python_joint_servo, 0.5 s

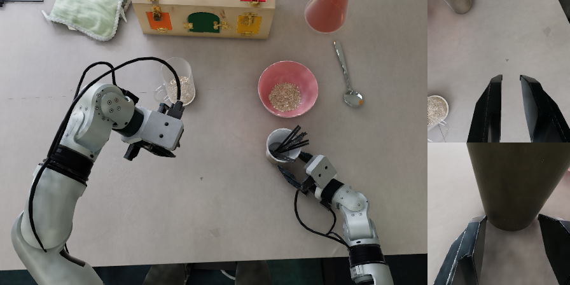R joints -19 -46 19 20 31 -4 42, 321 -153 18, 59 71 -39, 76 -65 -1, 43. L joints -114 57 -105 30 -60 -2 -86, 304 87 189, -20 -54 -81, -94 34 1, 16. Camera 158 2 860, 23 2 -97, 4 -100 -1
right.servo_j([-0.338, -0.798, 0.329, 0.342, 0.546, -0.062, 0.741])
right.gripper.move(0.043)
left.servo_j([-1.994, 0.990, -1.836, 0.530, -1.049, -0.034, -1.505])
left.gripper.move(0.016)

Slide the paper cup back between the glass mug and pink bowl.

right.servo_j([-0.394, -0.507, 0.424, -0.002, 0.500, 0.375, 0.026])
right.gripper.move(0.044)
left.gripper.move(0.017)
